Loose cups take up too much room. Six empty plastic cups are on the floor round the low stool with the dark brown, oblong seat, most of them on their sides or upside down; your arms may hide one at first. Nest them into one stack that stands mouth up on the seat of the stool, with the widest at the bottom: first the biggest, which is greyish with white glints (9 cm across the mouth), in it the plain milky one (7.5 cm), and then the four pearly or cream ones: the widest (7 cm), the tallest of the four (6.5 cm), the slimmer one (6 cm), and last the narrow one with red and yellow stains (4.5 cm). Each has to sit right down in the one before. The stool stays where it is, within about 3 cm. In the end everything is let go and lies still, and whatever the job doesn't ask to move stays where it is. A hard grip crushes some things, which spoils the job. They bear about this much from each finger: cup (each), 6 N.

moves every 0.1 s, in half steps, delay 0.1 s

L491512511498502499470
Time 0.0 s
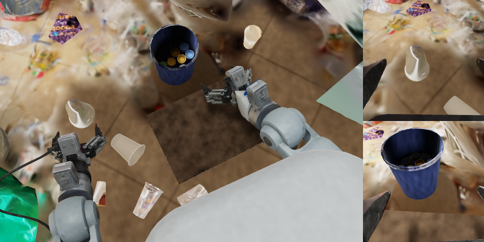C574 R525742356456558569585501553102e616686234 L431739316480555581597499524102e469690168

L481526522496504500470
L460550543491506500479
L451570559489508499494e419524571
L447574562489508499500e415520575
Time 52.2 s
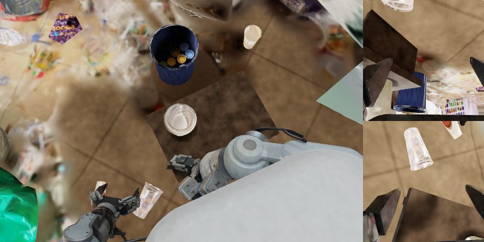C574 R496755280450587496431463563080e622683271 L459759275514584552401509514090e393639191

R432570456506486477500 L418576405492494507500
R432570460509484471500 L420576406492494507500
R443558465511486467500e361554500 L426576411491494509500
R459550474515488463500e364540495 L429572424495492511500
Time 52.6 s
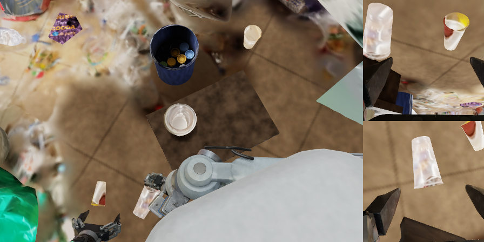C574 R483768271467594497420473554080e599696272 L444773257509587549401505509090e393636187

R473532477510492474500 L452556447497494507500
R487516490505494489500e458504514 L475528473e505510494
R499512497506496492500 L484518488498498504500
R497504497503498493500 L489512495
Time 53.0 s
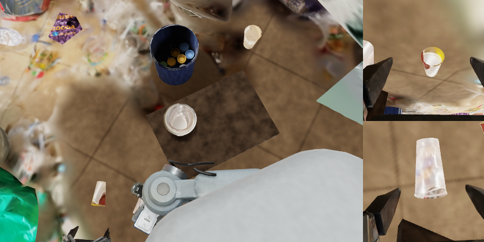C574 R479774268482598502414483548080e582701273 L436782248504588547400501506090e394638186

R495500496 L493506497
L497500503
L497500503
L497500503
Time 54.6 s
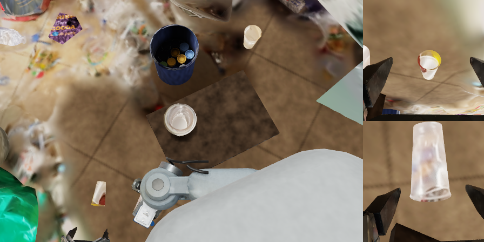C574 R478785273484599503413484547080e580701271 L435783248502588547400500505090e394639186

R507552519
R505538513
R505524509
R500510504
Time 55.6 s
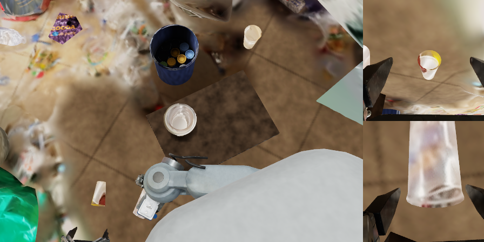C574 R480795277484599503413485547079e579701271 L435783248502588547400500505090e394639186

R502500501500500500494
R502500501500500500494
R500500500500500500494
R500500500500500500494
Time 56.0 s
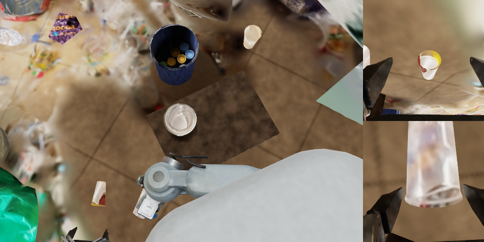C574 R479795277484599503413484547072e579701271 L435783248502588547400500505090e394639186

R500500500500500500494
R500500500500500500495
hold
hold
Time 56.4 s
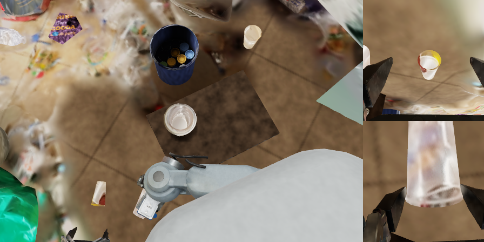C574 R479795277484599503413484547066e580701271 L435783248502588547400500505090e394639186

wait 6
R499478502503502503500
R498456504504506506500
R494414513507510519500
R489384524509514528500
R491370538509510533500
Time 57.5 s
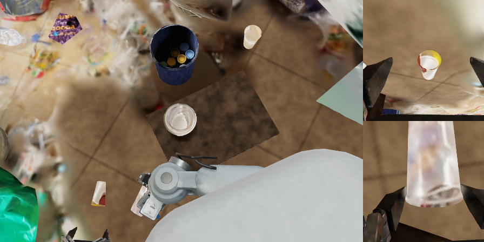C574 R480784279476597508418476551066e587700270 L435783248502588547400500505090e394639186

R491366544508506535500e573482476
R496372556511502534500e574478473
R501376560513500534500
R508384570517498534500
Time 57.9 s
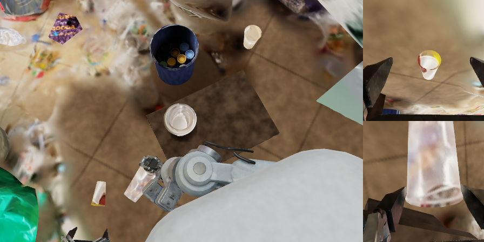C574 R479758289455588516428454551066e602696268 L435783248502588547400500505090e394639186

R510388575523498532500
R516394576529498533500e580452497
R520398577533496533500e583444496
R530408573538494528500
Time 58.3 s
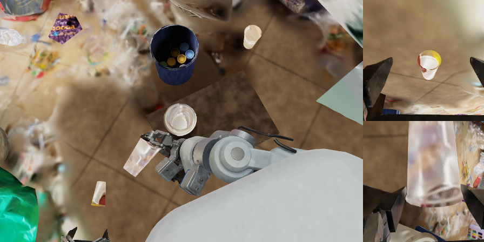C574 R481736305434570529441429538066e619686269 L435783248502588547400500505090e394639186

R535410573545492527500
R541422559552486517500
R544432547558482507500
R538446526559476496500
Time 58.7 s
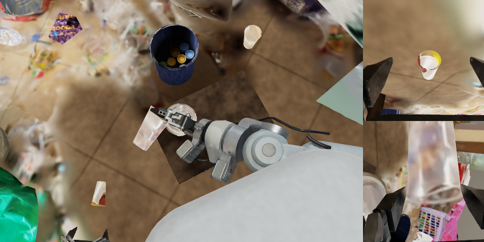C574 R488718320422544543453412505066e635672271 L435783248502588547400500505090e394639186

R534460513559474486500
R523470506561476477500
R519478502560478475500
R514482502558480474500
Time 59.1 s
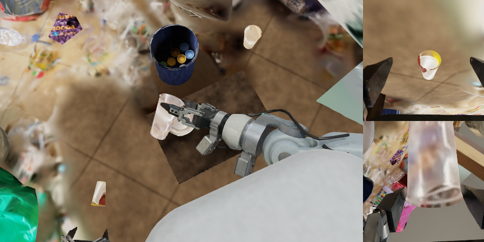C574 R494709324418533547447427457066e643659277 L435783248502588547400500505090e394639186

R512486503559480472500
R510490493559478477500
R509496489560478479500
R511510485557480482500
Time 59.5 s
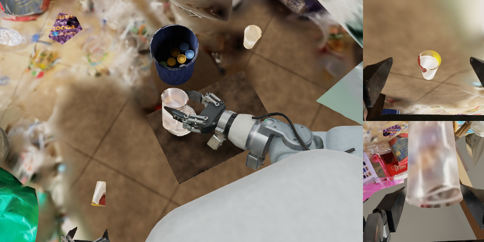C574 R496705324416526547446466423066e645654280 L435783248502588547400500505090e394639186

R511516485551480486500
R513518491535486490500
R511514496522492495500
R505508498510496498500
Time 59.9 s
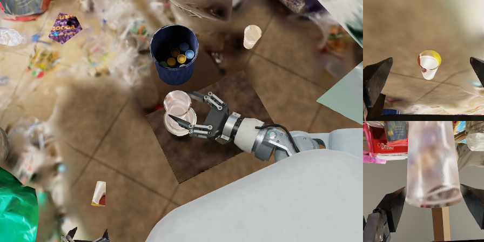C574 R498705322412518544455498411066e645652281 L435783248502588547400500505090e394639186

R504508500
R501504498
hold
hold
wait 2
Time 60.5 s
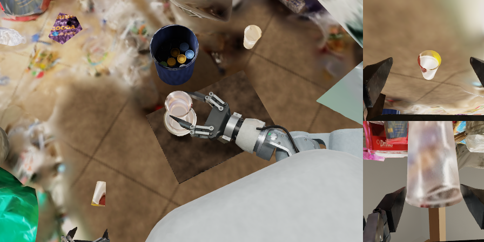C574 R498706321412517544456500410066e645652281 L435783248502588547400500505090e394639186

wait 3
R502512501
R503524499
R504548500
R504566500
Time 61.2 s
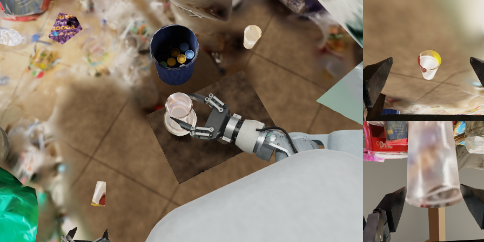C574 R499710321411517543456500410066e645654280 L435783248502588547400500505090e394639186

R505576503
R505576504
R503570503
R504566502
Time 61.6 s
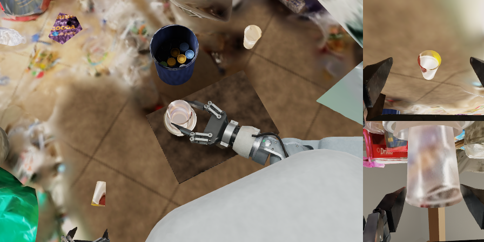C574 R499724321411517543456500410066e641661277 L435783248502588547400500505090e394639186

R503546503
R503530503
R501512503
hold
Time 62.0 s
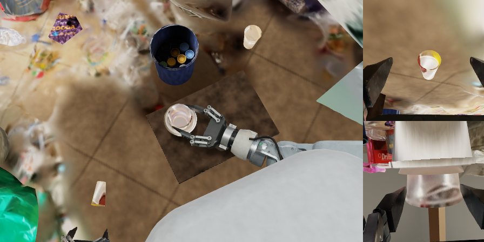C574 R499732321412517543456500410066e639666276 L435783248502588547400500505090e394639186

hold
hold
hold
R499498502499500502519 L500504504500500500469
R500498500499500502519 L501508512500500500469
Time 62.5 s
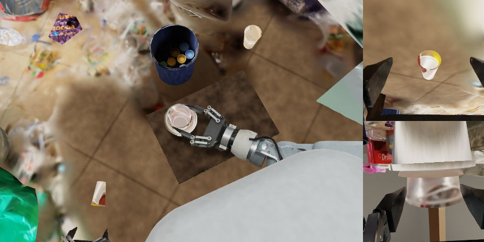C574 R499732321411517543456500410068e638666276 L435783248502588547400500505086e394639186

R502500501498502499513 L501514522500500500478
L498520532502500501493
R511482496497502501500 L497522536
R523466493497502503500 L496524533
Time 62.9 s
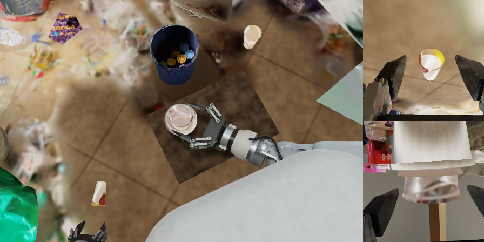C574 R500732321412517544456499410084e639665276 L436786252503588548400500506059e395643188

R521466507474516514500 L496524533
R512476526449530525500 L496524533
R507486532444532531500 L496524533
R508492539445532534500 L496524533
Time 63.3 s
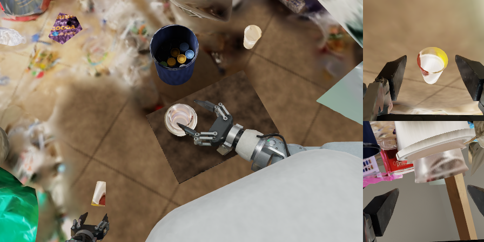C574 R504728324417519552445471422084e641662275 L436791259503588548400500506059e396649191

R516504547447532535500e493524457 L497522531
R518508552448534536500e492528446 L496520529
R530518560450536537500 L495514520
R532522563452534537500 L496508514
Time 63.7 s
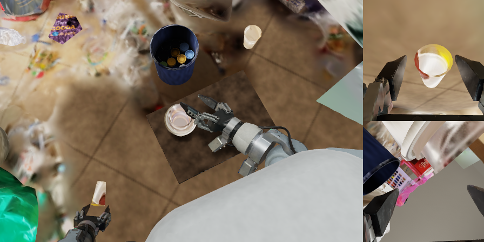C574 R507729334426522563443430457084e640667268 L436796264503588548400500506059e397653194

R542526568455534541500 L497504505
R545524569458534543500e480532438 L498500504
R555528567460534543500e477532430
R565526569461536546500
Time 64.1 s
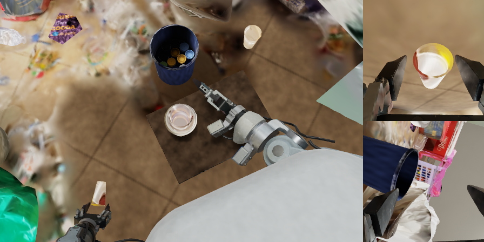C574 R515734347435523573464407498084e636672260 L436796266503588548400500506059e397654195

R569526569464536545500
R570524568468536547500
R572526564469538548500
R575528563471538548500
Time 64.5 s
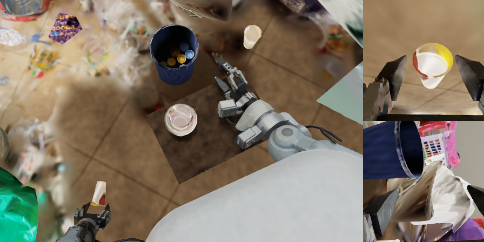C574 R528739361448523582502404529084e631677250 L436796266502588548400500506059e397654195

R573530562472538551500
R575532563473538549500
R571532561473538549500
R568534562474538552500
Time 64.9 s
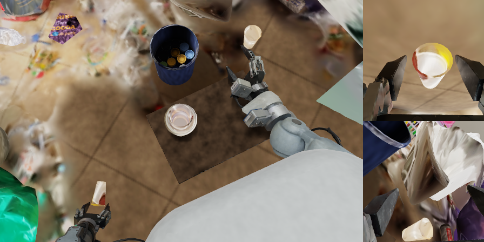C574 R542746373463525589546422541084e622684244 L436796266502588548400500506059e397654195

R563536560474536552500
R561540559474536552500
R559540558474538552500
R556542556473538554500
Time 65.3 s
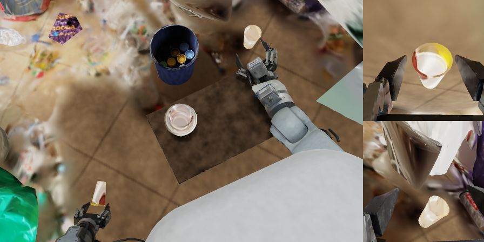C574 R554754384476532592582456537084e612691243 L436796266502588548400500506059e397654195

R549538551477534551500
R545536545479532545500e466520526
R532528530486522531500e484510526
R518518519493514519500
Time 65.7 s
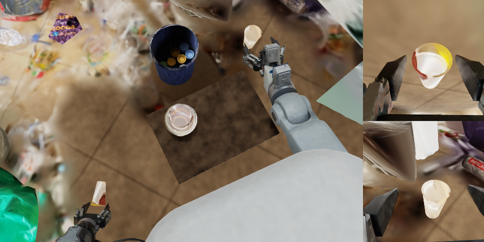C574 R563762393485541590598493519084e603696246 L436796266502588548400500506059e397654195

R509508509496506509500
R503500503
R503496503
R500494504
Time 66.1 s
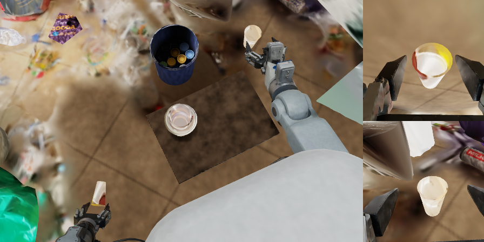C574 R565765395486543589599500515084e601696248 L436796266502588548400500506059e397654195

R500494504
R501496503
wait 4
R501508507502498501495 L500500500500500500495
R502516514500494500495 L500500500500500500495
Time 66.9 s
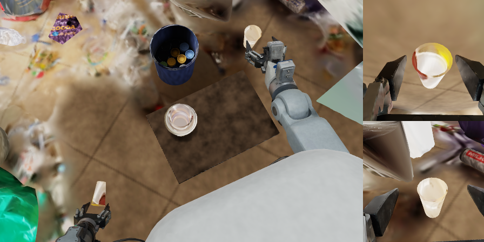C574 R565764396486542589599500516083e601696249 L436796266502588548400500506058e397654195

R504536526498490499494 L500500500500500500494
R500548533498484499494 L500500500500500500494
R499556535498482499494e508498568 L500500500500500500494
R502558534498484499500 L500500500500500500494
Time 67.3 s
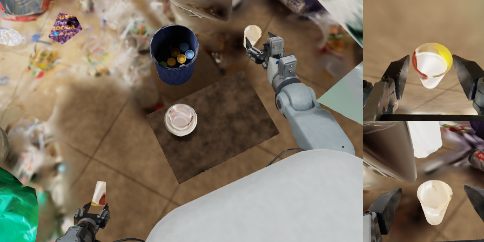C574 R564769402477541588597500525076e602697257 L436796266502588548400500506051e397654195

R497558531497492497500 L500500500500500500494
R496556529
R492542518
R494530508
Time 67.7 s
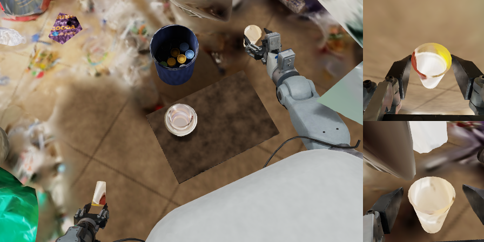C574 R564778409473542587595500530074e599697268 L436796266502588548400500506047e397654195

R497518501
R495510497
R495506496
R495506496
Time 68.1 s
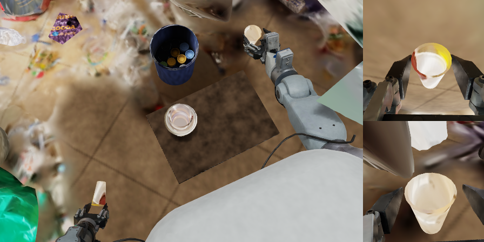C574 R564780410473542587596500529074e598697271 L436796266502588548400500506047e397654195

R495506496
R496504498
hold
hold
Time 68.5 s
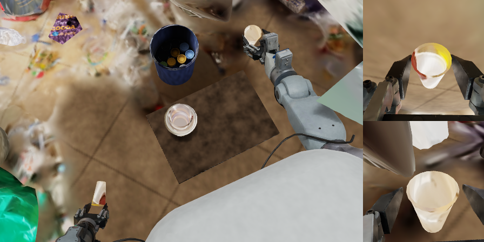C574 R563781410473543586595499530074e597697271 L436796266502588548400500506047e397654195

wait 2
R500500500500500500495
R500500500500500500495
R500500500500500500494
R500500500500500500494
R500500500500500500494
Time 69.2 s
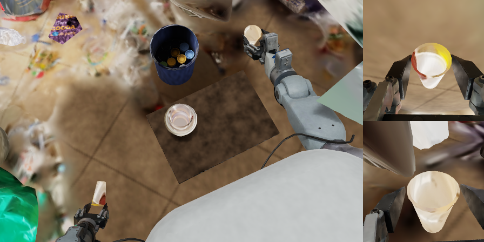C574 R563781410473543586595499530067e597697271 L436796266502588548400500506047e397654195

R500500500500500500494
R500500500500500500494
R500500500500500500495
hold
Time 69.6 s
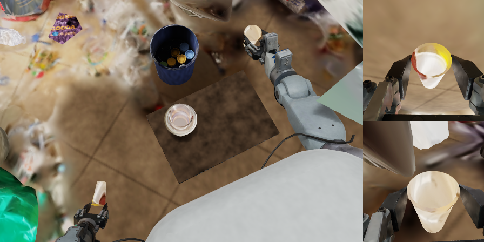C574 R563781410473543586595499530061e598697271 L436796266502588548400500506047e397654195

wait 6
R496480494502500501500
R492460490
R474426466511496501500
R458400448518494499500
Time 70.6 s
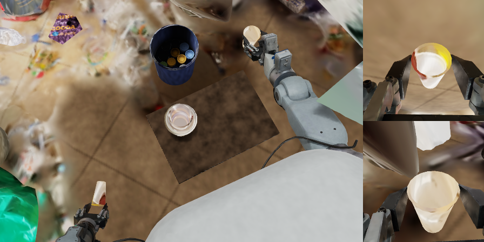C574 R561776407473542587595499530060e600697266 L436796266502588548400500506047e397654195

R444400430516490499500
R438400425512490499500
R433404421510488498500
R429406419509486500500
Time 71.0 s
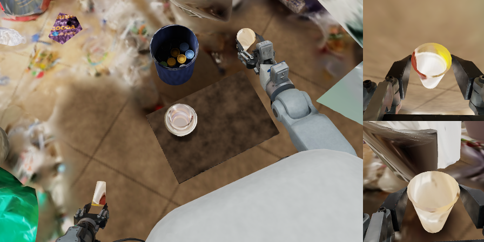C574 R551758393468535588593494536060e607694250 L436796266502588548400500506047e397654195

R432410418507486499500
R435412417507486499500
R433412416504484500500
R434412414502482501500
